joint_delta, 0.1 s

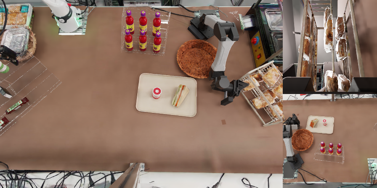R joints 57 145 86 46 -77 77, 118 498 97, -69 72 -5, 3 -4 -100, 19. Camera 844 473 1049, -18 -28 -94, -83 56 -1

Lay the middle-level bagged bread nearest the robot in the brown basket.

R500503500495495498497
